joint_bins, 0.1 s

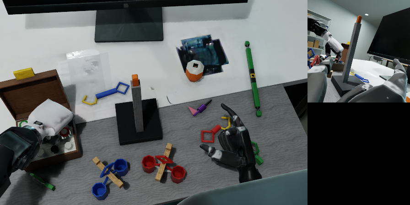R joints 1 1 2 -3 5 -21 3, 396 -123 148, 49 79 37, 77 -59 24, 95, tips 3 63 175, 4 179 178, -7 91 119, -27 92 121, -46 95 119. L joints -54 54 -60 6 32 -3 -22, 502 241 59, 0 0 -100, 76 -65 0, 35, tips 14 101 164, 16 159 170, 22 103 108, 41 105 108, 58 110 104. Camera 107 80 868, 47 -10 -88, -20 -98 0

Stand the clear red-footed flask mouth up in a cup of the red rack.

128 128 128 128 128 128 128 255 128 128 128 128 128 128 128 128 128 128 128 128 128 128 128 128 128 128 128 128 129 127 104 128 128 128 128 128 128 128 128 128 128 128 128 128 128 128
